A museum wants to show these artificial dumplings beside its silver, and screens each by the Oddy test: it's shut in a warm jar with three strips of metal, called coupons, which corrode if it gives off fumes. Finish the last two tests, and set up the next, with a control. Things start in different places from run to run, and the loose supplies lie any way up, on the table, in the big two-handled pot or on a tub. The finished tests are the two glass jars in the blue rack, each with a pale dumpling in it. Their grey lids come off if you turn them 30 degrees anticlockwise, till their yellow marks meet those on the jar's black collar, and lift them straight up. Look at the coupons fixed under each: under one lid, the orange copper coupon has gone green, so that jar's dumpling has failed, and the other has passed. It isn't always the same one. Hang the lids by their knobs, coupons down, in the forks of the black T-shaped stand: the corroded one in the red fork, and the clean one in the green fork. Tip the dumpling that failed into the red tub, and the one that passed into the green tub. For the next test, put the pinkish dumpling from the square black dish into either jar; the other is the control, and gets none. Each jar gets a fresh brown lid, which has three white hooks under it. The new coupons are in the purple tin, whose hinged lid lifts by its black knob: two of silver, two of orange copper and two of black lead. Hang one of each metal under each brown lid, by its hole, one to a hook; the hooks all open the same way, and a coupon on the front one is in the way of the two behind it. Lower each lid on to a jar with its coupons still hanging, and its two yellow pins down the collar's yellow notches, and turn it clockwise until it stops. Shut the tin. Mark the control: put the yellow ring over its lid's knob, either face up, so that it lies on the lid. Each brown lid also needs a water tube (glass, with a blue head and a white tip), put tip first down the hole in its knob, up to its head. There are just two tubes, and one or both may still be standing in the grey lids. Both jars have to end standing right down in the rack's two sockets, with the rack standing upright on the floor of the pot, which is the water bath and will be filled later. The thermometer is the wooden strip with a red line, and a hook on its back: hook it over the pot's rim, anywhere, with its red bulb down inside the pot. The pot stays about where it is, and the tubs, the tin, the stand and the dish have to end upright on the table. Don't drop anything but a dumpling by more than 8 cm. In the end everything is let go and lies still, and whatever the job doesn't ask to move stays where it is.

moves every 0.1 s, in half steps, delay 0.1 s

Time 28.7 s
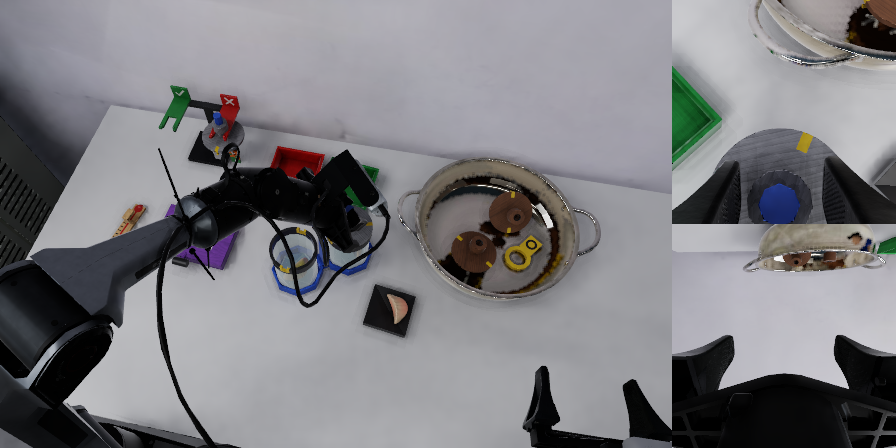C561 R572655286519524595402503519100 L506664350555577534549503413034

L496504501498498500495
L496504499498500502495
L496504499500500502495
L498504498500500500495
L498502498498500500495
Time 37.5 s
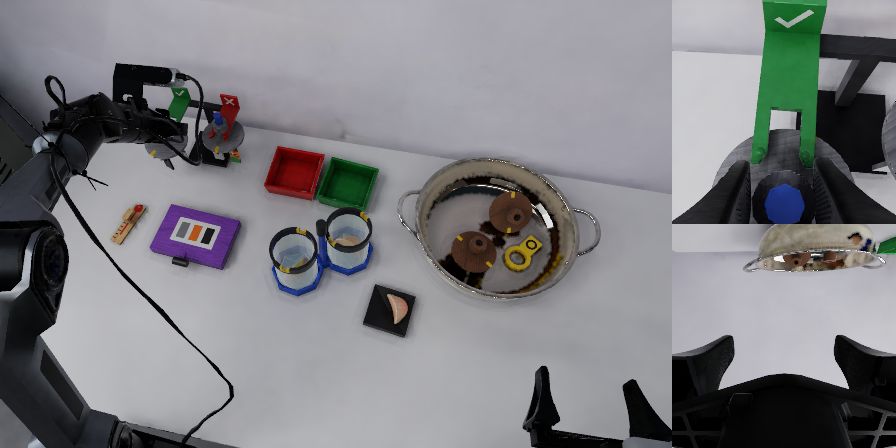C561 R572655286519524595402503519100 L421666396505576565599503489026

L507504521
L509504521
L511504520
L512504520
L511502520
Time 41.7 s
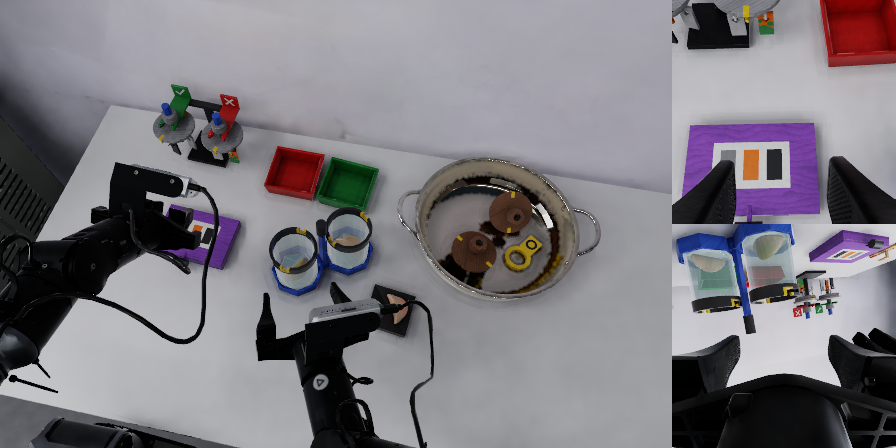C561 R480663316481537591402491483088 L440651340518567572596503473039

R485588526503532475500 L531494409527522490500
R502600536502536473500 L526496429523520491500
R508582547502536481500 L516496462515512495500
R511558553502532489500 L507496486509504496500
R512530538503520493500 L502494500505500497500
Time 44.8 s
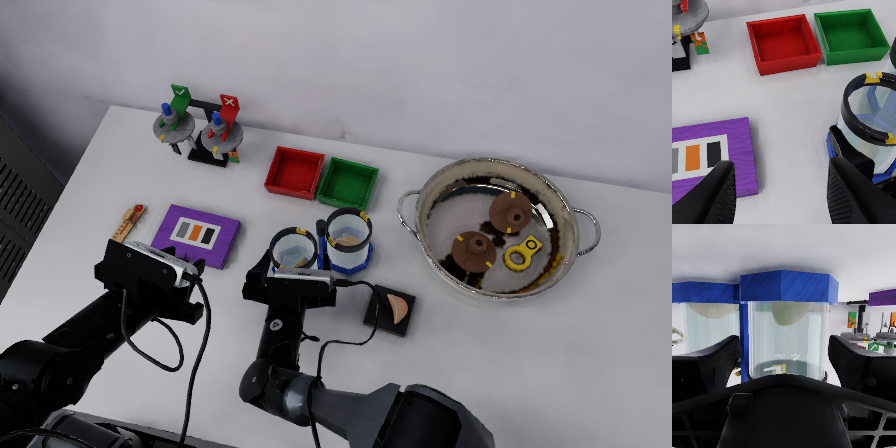C561 R480687342514534593401507513088 L446649323533552579592502460039

hold
hold
hold
R500500500500500502460
R500500500500500500460
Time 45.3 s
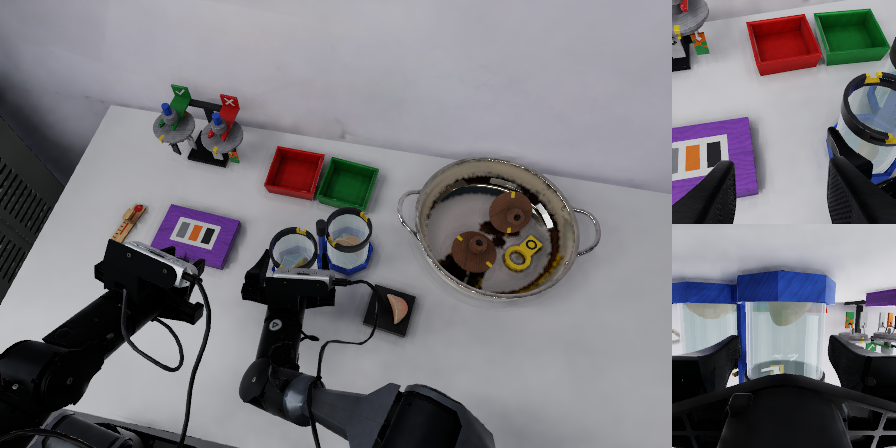C561 R479687342514534593401507512081 L446649323533552579592502460039

R500500500500500500460
R500500500500500500460
R500500500500500502460
R502500500500500500460
hold
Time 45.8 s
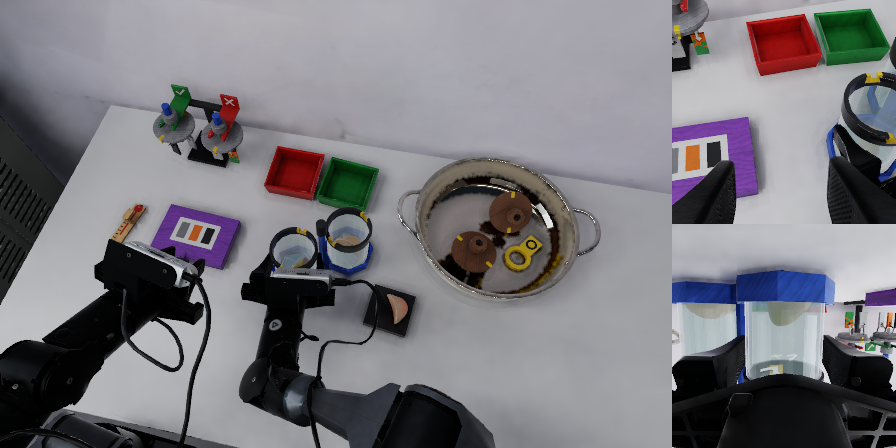C561 R479687342514534593401507512072 L446649323533552579592502460039

hold
R500498498
R500494498
R500486498503500495490
R497476497504500491490
R497460497506502490490
R499444496506502490490
R499422494507502496490
R498400490509502504490
R503376475512498510490
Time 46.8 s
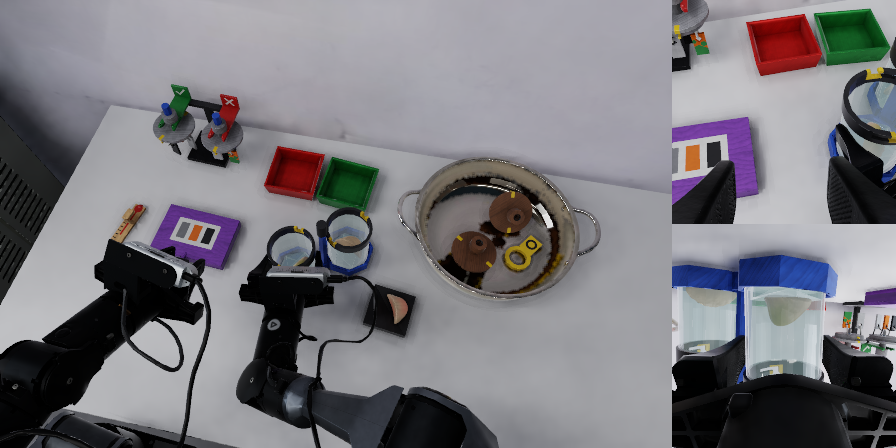C561 R479683341514534593401513510072 L446649323533552579592502460039

R511362459513496514490
R529348436514494515490
R540338422514492517490
R553334423515492521490
R561336432516494525490
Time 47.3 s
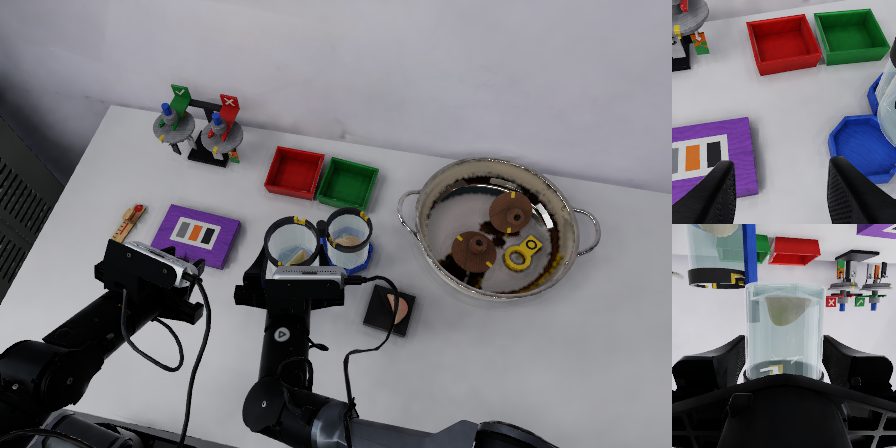C561 R481657331505530595400503504072 L446649323533552579592502460039

R568352481518504527490
R571368526520514526490
R568400586529510510490
R563420630540504495490
R545440644545486482490
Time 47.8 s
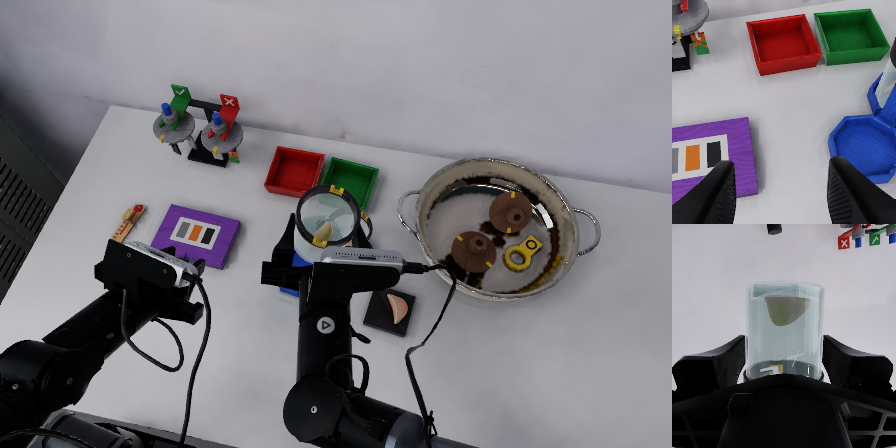C561 R493634334504519598401490505072 L446649323533552579592502460039

R525460642543474472490
R507482627536464466490
R498498615526460462490
R492506606520458461490
R489508599518458459490
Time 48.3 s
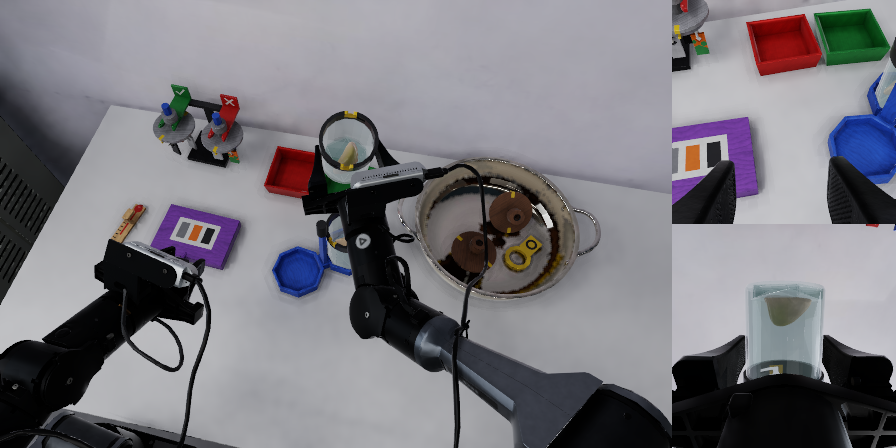C561 R499635362485501599402512485072 L446649323533552579592502460039

R483512592517458457490
R480518588515458454490
R477526583514460450490
R476530579513464448490
R474538577514468444490
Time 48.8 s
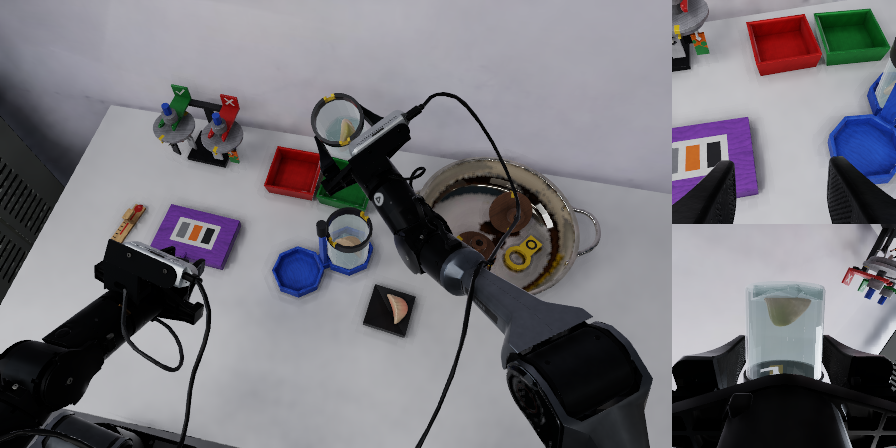C561 R496650380457509590421543458072 L446649323533552579592502460039

R469544576515470439490
R464556579521474436490
R460568580523478436490
R459570574525484447490
R460568570526490458490
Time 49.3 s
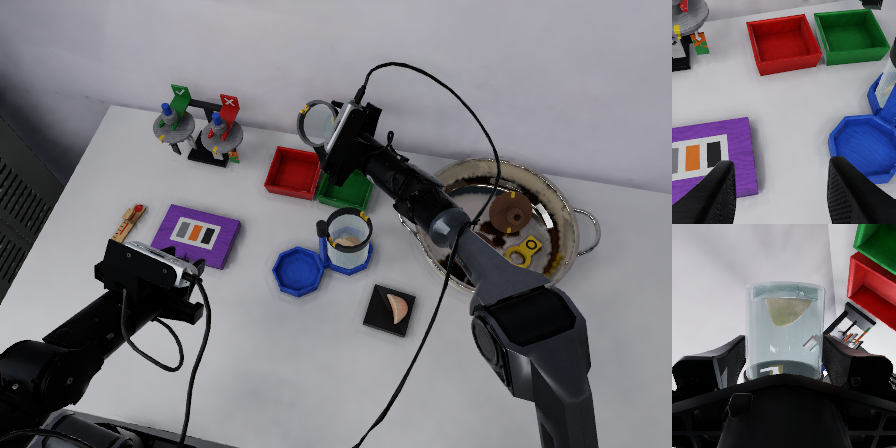C561 R492671395448526581459576449072 L446649323533552579592502460039

R467522546537488455490
R473478524546484449490
R489442515555484441490
R494418511562482437490
R492410508566482435490
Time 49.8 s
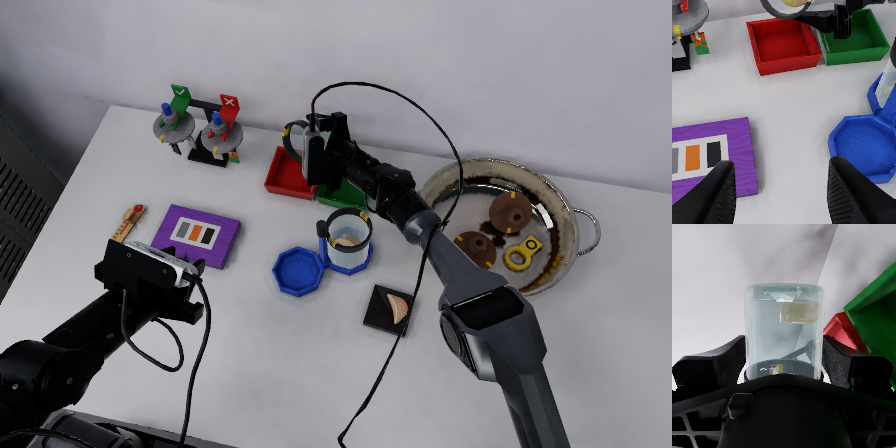C561 R486684401446529579498593464072 L446649323533552579592502460039

R486408503568480434490
R481404498566480435490
R478404493566480437490
R473414488564478437490
R470426482564478435490
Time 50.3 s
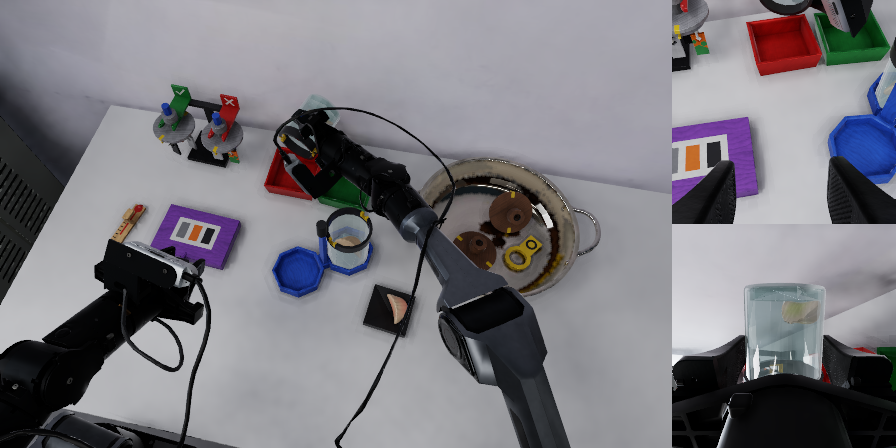C561 R486676402444524580551585510072 L446649323533552579592502460039

R469438480559478440490
R469444478557480441490
R473444479552482448490
R478444482548484455490
R483444485540486467490
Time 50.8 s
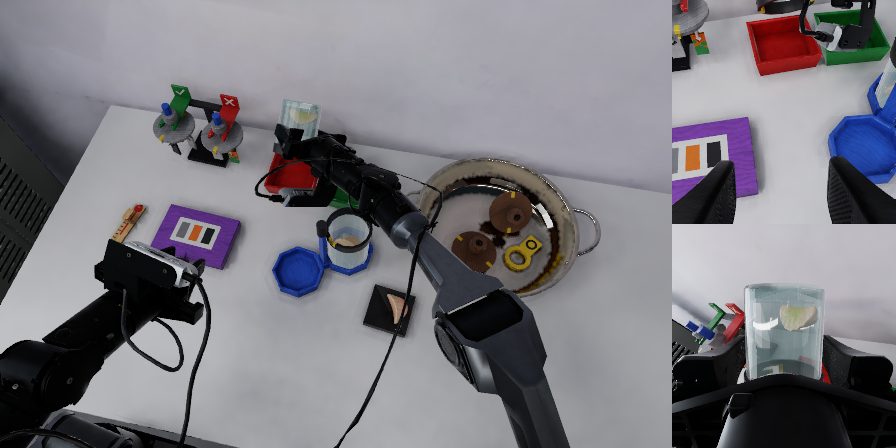C561 R482673399441523578575551542072 L446649323533552579592502460039

R486444491532490477490
R489444494522494489490
R487444497514496499490
R489444496509498504490
R489444498508498507490
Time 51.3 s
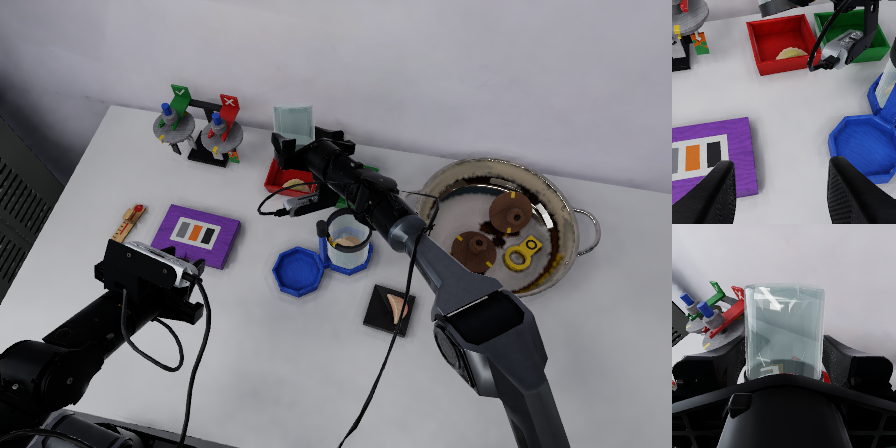C561 R481673398441523577579532552072 L446649323533552579592502460039

R489444498508498507490
R489444498508498508490
R489450498508498507490
R492462500505498505490
R494478499505498503490
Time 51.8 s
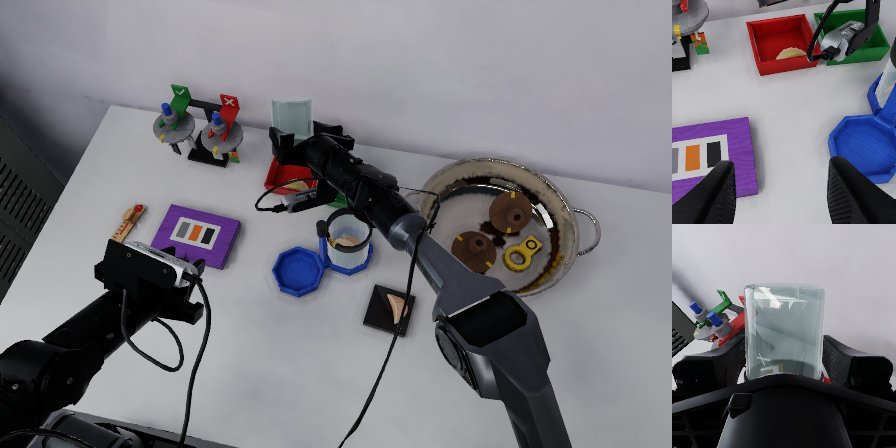C561 R480668398440521577579532552072 L446649323533552579592502460039

R496490499
hold
hold
hold
hold
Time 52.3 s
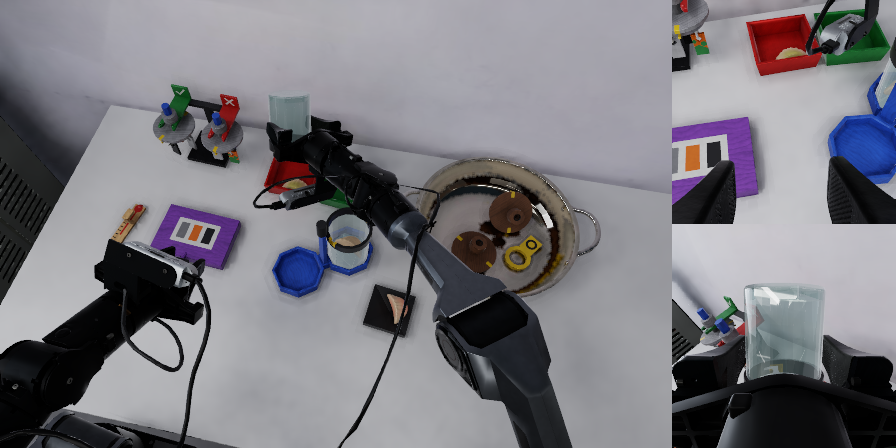C561 R479665398439519577578532554072 L446649323533552579592502460039

R503500503495502507490
R506498507490504512490
R510492510482508522490
R513490514476510530490
R521478522472510543490
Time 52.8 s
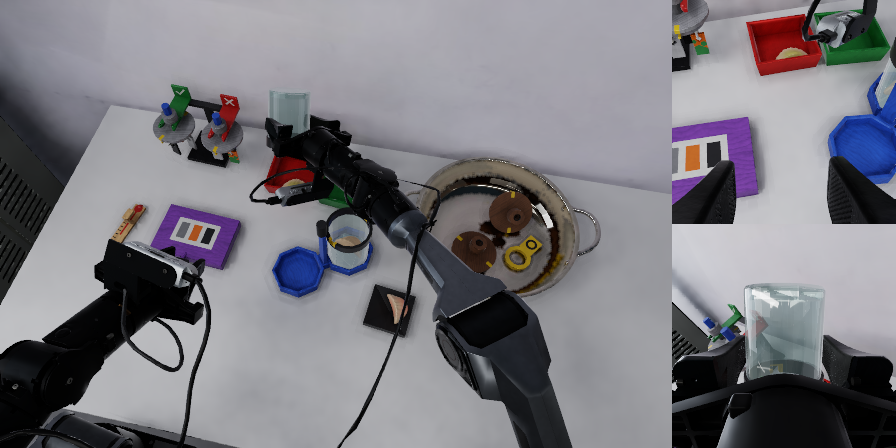C561 R479663398439518577576542550072 L446649323533552579592502460039

R530464532473512553490
R537448537473510571490
R536440535472508586490
R527442523471506592490
R519446512469502593490
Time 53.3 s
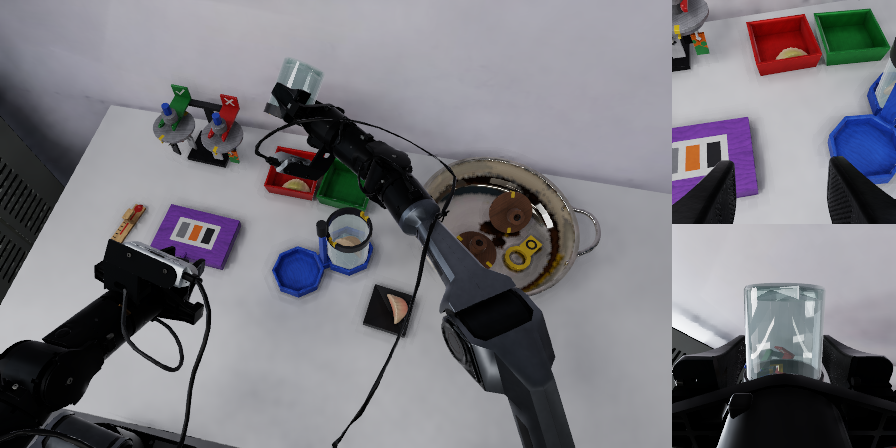C561 R482651403439501579547582534072 L446649323533552579592502460039

R511456494466500589490
R505470476461498584490
R504482462455498585490
R500480451454500590490
R496478444455504594490
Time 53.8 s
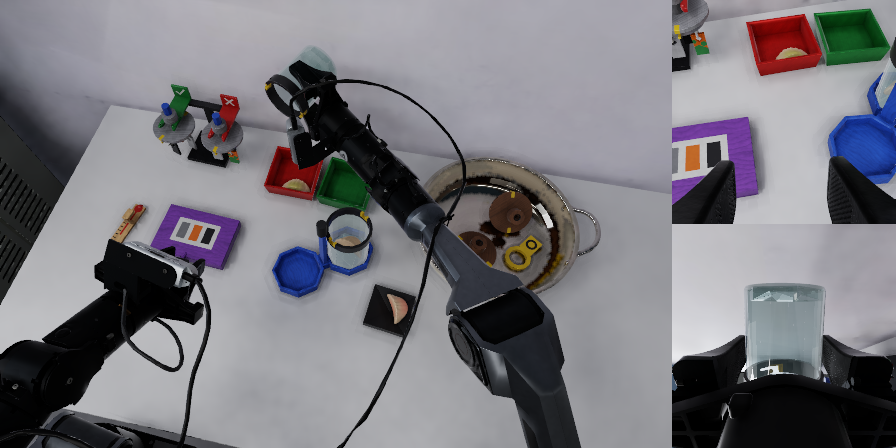C561 R483646399445490583498599511072 L446649323533552579592502460039

R497480441457508595490
R502484442460512597490
R504488442462516596490
R508492441464522596490
R509494439465526595490
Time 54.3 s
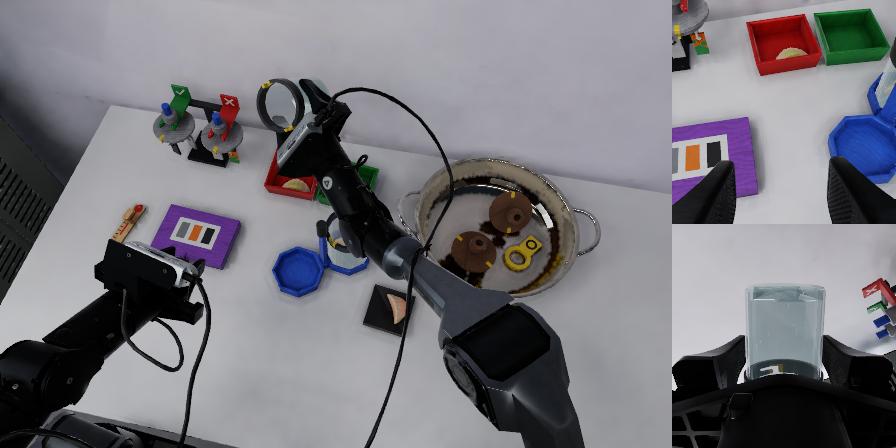C561 R479643386462485591438577487072 L446649323533552579592502460039

R509498437469530595490
R512500434471534594490
R511504428473536592490
R513508426472538590490
R510514414470540588490
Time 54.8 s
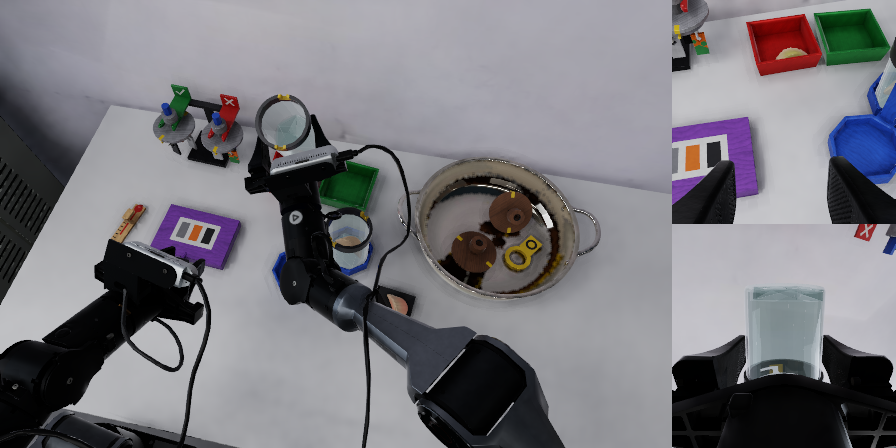C561 R479641372494492599402520496072 L446649323533552579592502460039

R508514404470540588490
R503526391471524553490
R499538382474506520490
R497554402480494492490
R496568423485488479490
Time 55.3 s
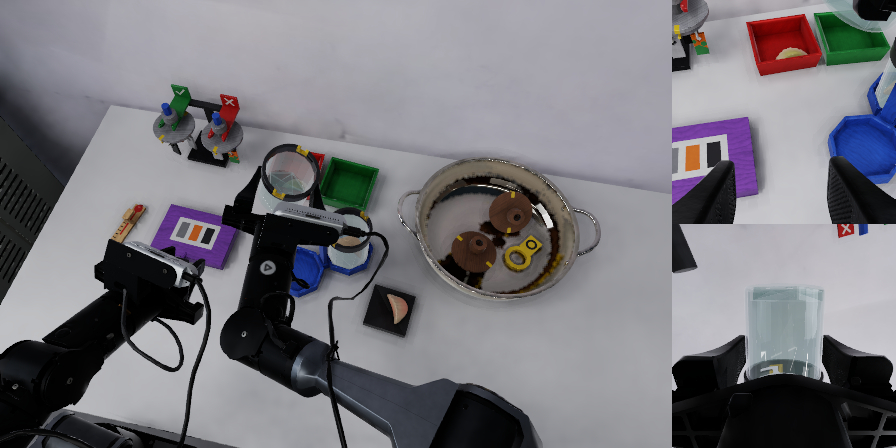C561 R479644349513515598403481516072 L446649323533552579592502460039

R495580456489490476490
R496586474491492475490
R496596491491496475490
R496616499490496472490
R496624501488498472490
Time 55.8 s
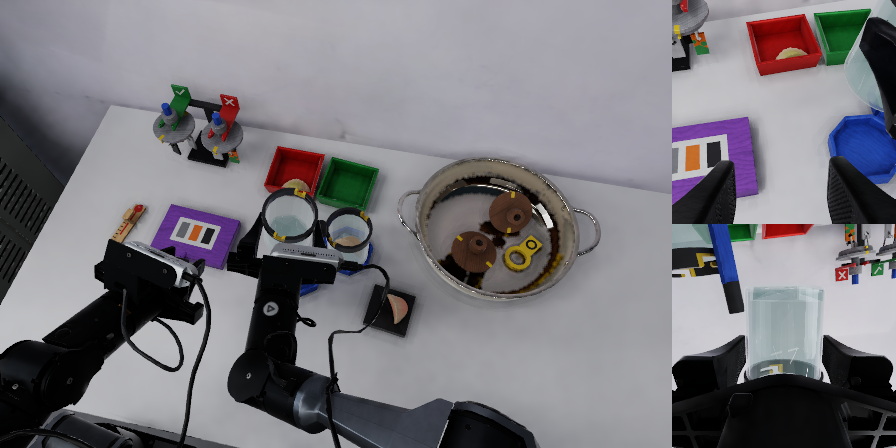C561 R479659342512522597401495513072 L446649323533552579592502460039

R498626500488498472490
R500606500491498477490
R500586500494496481490
R500554502497496486490
R498534502498496490490
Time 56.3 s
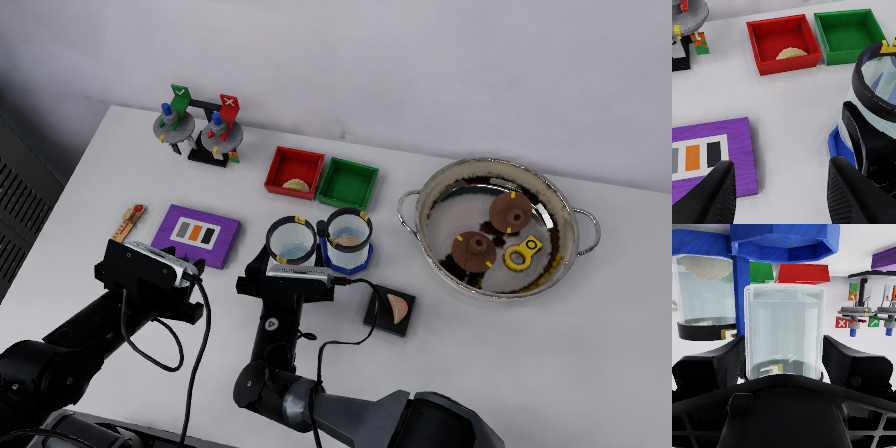C561 R479677342515526595401507513072 L446649323533552579592502460039

R498522502500496492490
R498518502501496494490
R498518502501496494490
R498518502501496494490
R498516502501498494490
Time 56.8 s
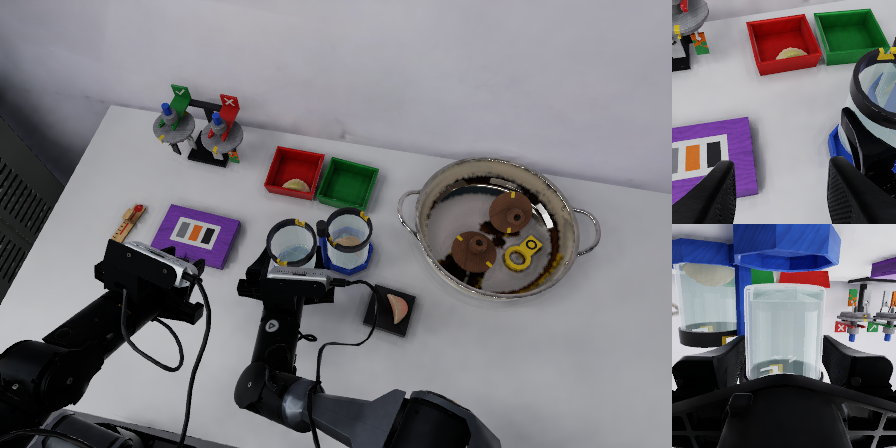C561 R479678342515527595401509513072 L446649323533552579592502460039

R500510502
R500506502
hold
hold
hold
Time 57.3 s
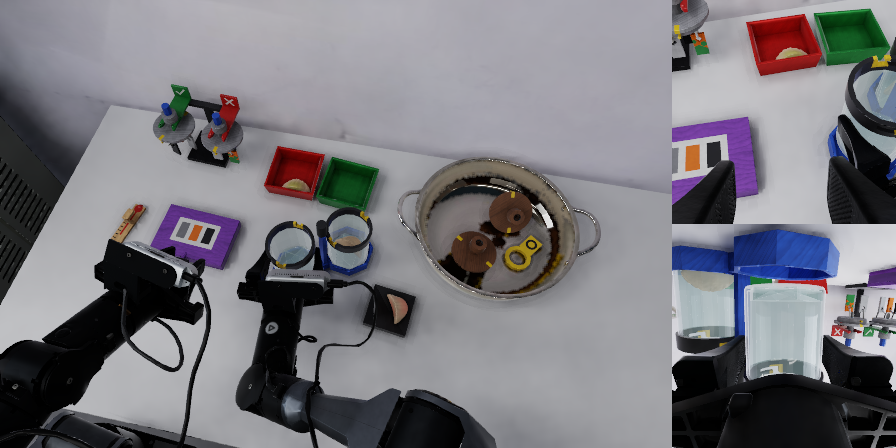C561 R479680342514526595401511512072 L446649323533552579592502460039

hold
R502502498502498502490
R502504498505498503490
R503510497507498503490
R506512499505500503490
R510514500
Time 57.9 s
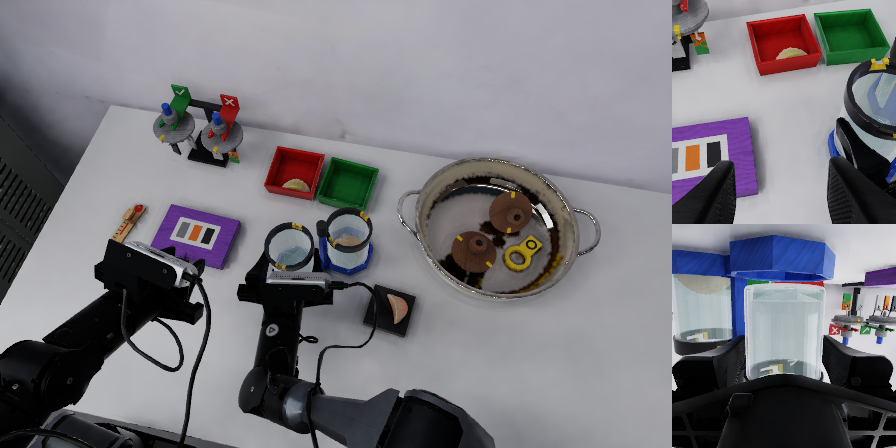C561 R478681341512525596401509510072 L446649323533552579592502460039

R511512502501502504490
R509508496
R507508492
R506508489
R508508488
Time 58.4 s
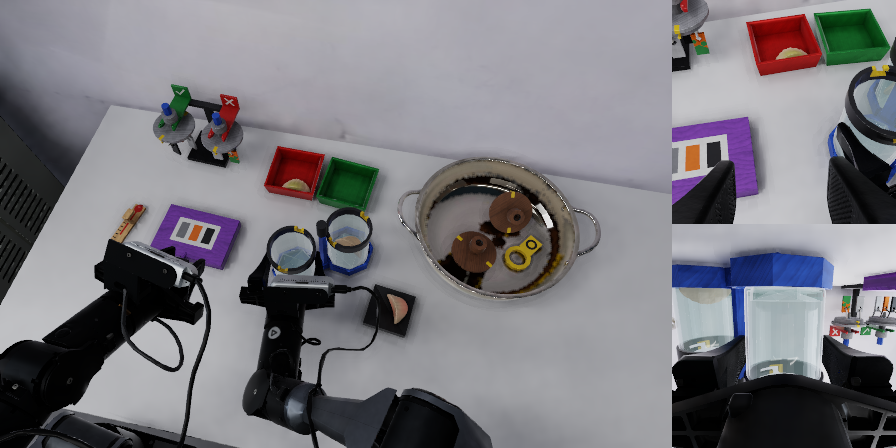C561 R479683341511525596401507510072 L446649323533552579592502460039

R509510494498502498490
R506510501494502499490
R505512505490502500490
R504518509488502501490
R501514506490502502490
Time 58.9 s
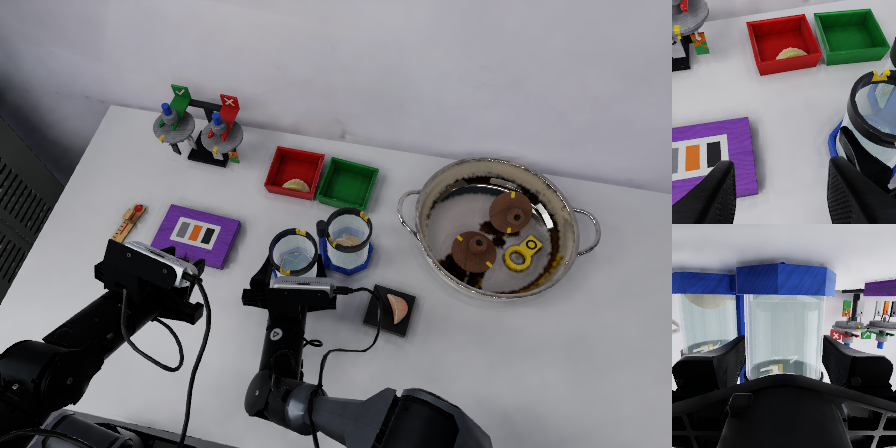C561 R479685341512528595401508510072 L446649323533552579592502460039

R501506504492502502490
hold
hold
hold
hold
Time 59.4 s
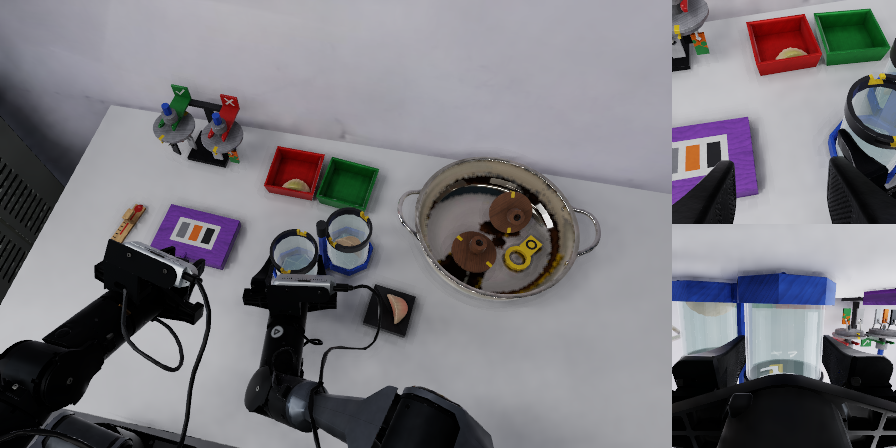C561 R479687341512530595401508510072 L446649323533552579592502460039

hold
hold
hold
hold
R500498500500500502514
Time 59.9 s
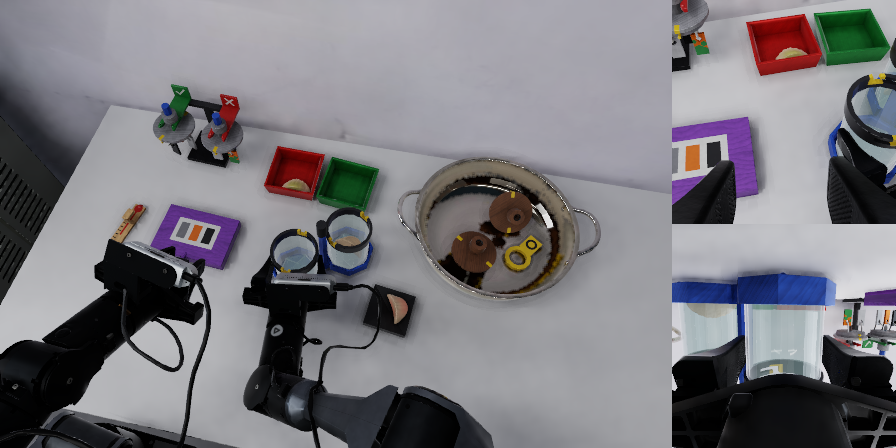C561 R480687341512531594401508510072 L446649323533552579592502460039

R500498500500500502514
R500498500500500502512
R500504500
R502508500
R502508500
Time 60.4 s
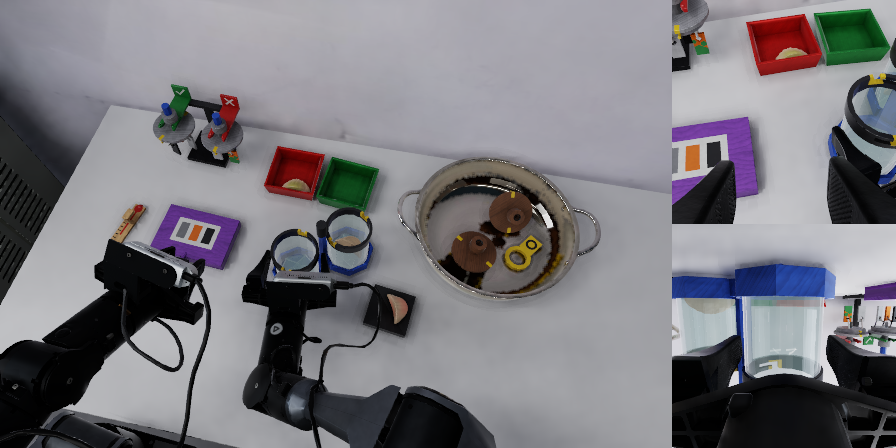C561 R480685342512531594401507511084 L446649323533552579592502460039

R500506490
R498504480
R497498460
R497494439
R495490431495490497500
R496488433493484497500
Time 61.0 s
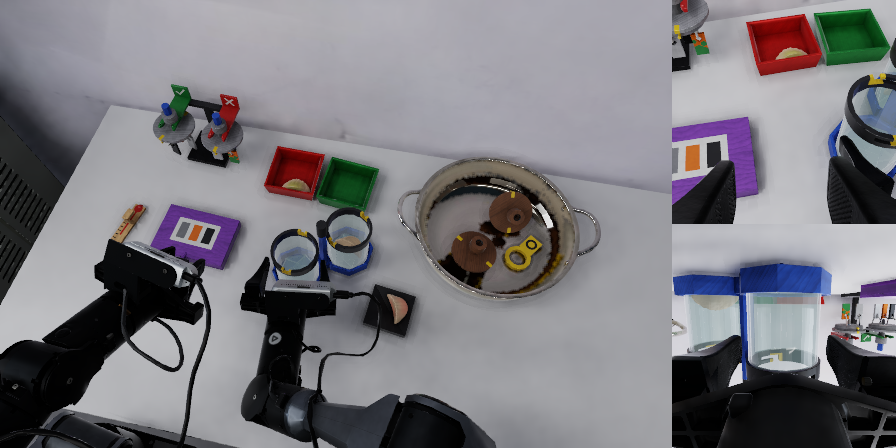C561 R479684337512531595401507510084 L446649323533552579592502460039

R507482447486472501500
R510476459480460504500
R517464476472446510500
R527454490465438516500
R533452503460438515500
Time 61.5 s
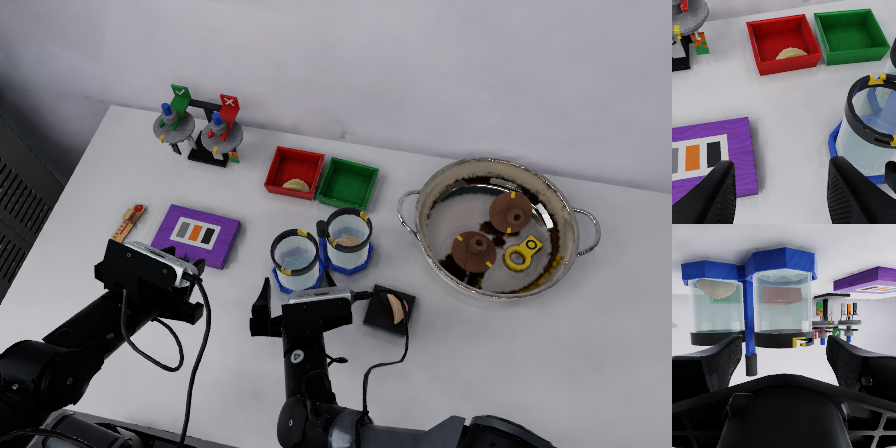C561 R481676327488541590401502486084 L446649323533552579592502460039

R534456507461438510500
R532462507464442495500
R536466506466446483500
R533468509471454471500
R520476506483470477500
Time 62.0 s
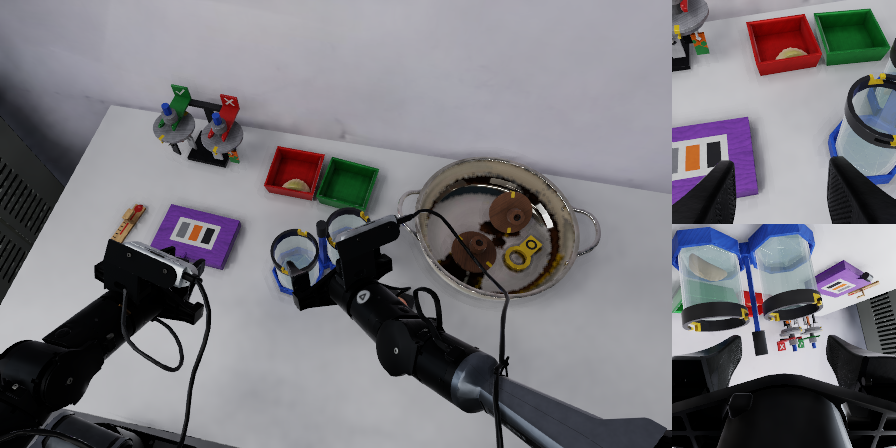C561 R488665330456560567413490452084 L446649323533552579592502460039

R523478509485476470500
R524482515487482468500
R525482523489484468500
R520500524490490472500
R511518522489492476500
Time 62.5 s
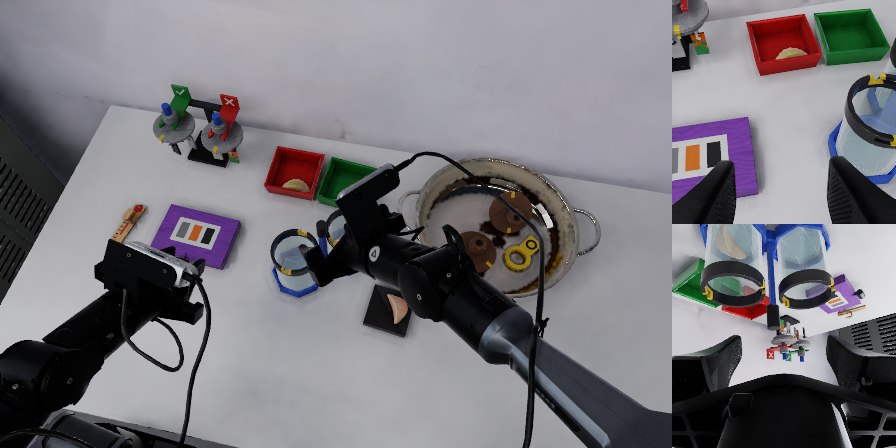C561 R493658333458572556421501439084 L446649323533552579592502460039

R501530516489494480500
R495534513490494482500
R493528508491496488500
R497522503492498492500
R498516498495498495500
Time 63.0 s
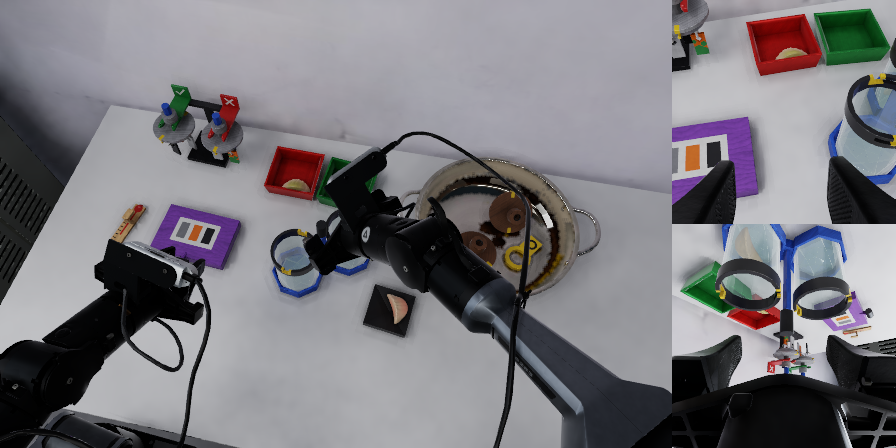C561 R494661337465579551423508436084 L446649323533552579592502460039

R497514497
R497512497
R497514497
R497510497
R498506498
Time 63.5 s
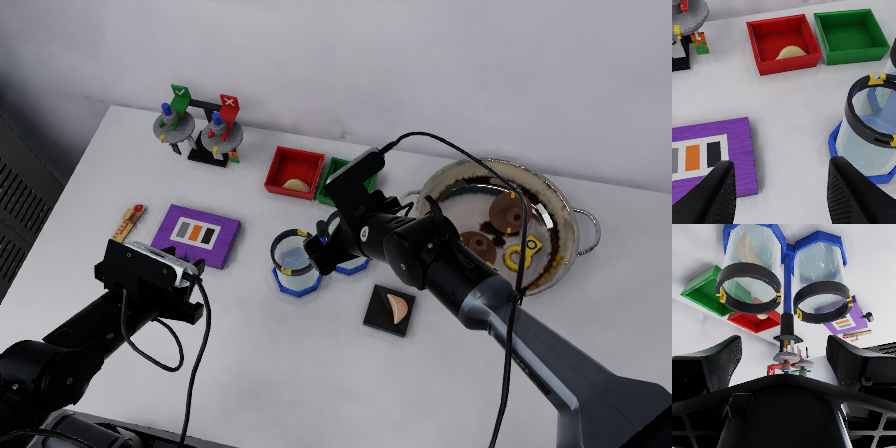C561 R494662337466580550424508436084 L446649323533552579592502460039

R498502498
hold
hold
R498500498500500500460
R498500498500500500460
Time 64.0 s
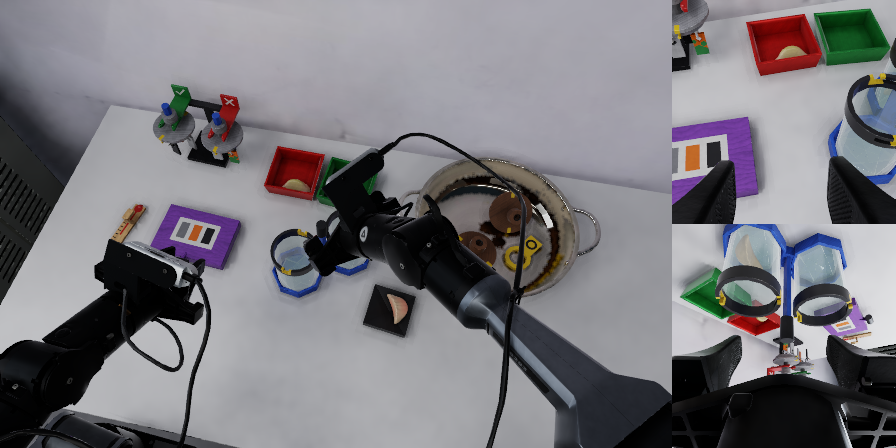C561 R494663337466580549424508436077 L446649323533552579592502460039

R498500498500500500465
R500500500500500500485
R500500500500500500495
hold
hold
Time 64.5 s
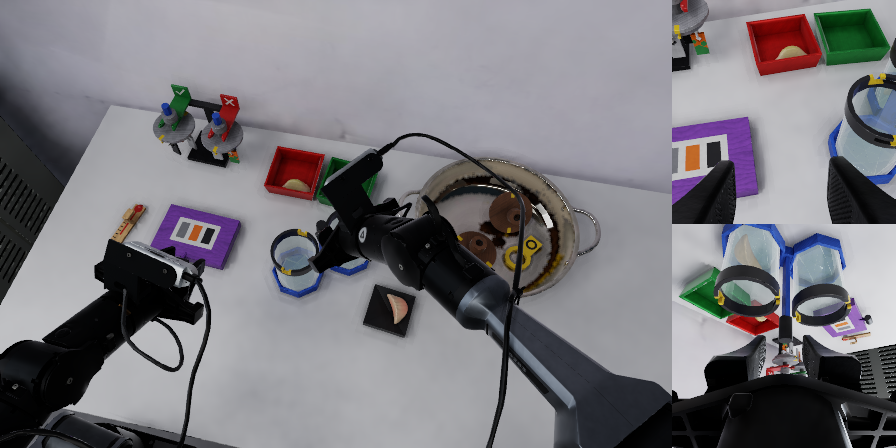C561 R494663337466580549424508436036 L446649323533552579592502460039

hold
R497506503
R493512508
R483524516500500502500
R477534525
R474536530
R474534530
R482518520
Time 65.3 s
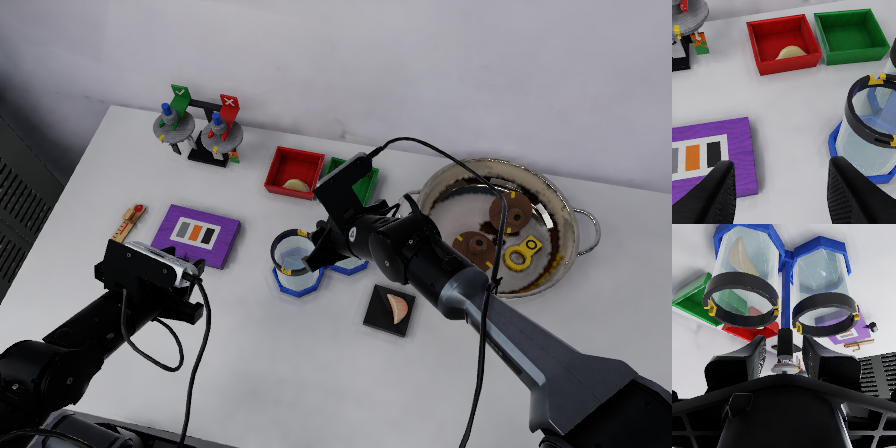C561 R491670340467581548424508435036 L446649323533552579592502460039

R488504511
R493496506
R495492505
R495494505
R495494505
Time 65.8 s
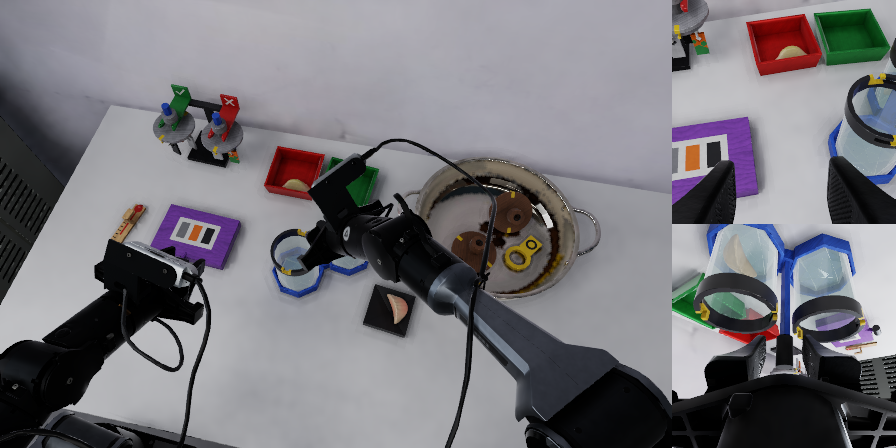C561 R490672341467581548424508435036 L446649323533552579592502460039

R497496503
hold
hold
hold
hold
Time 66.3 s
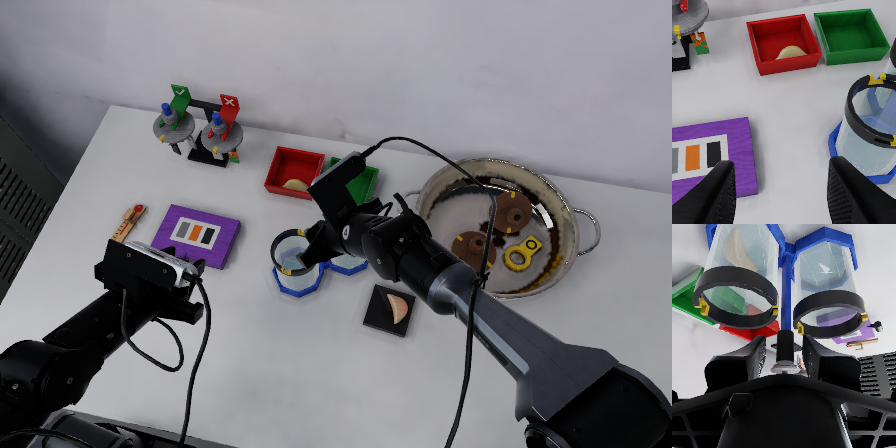C561 R489671342466580550424508435036 L446649323533552579592502460039

R500500498498502500463
R500500500498502500463
R500500500498500500478
R502500500498500500484
R502500500500500500484
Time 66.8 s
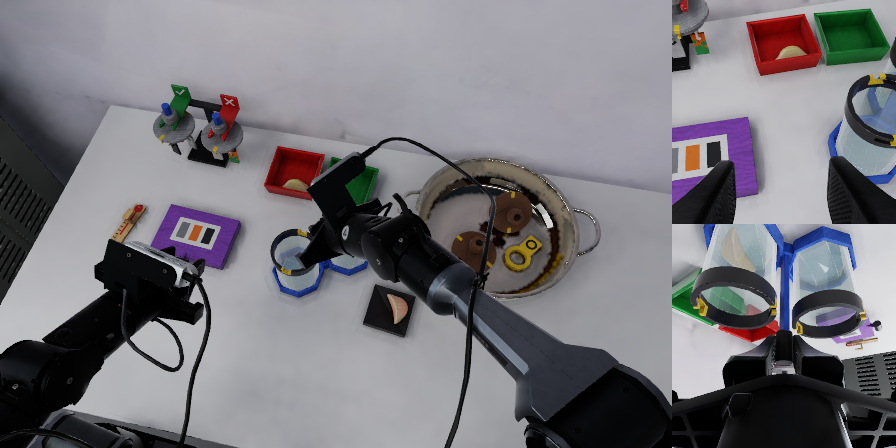C561 R489671342466580549424507436016 L446649323533552579592502460039

R502500500500500500484
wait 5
R502496500
R502482500
R502466498
R502456498
R500444500
R499446504
R498448509509500504490
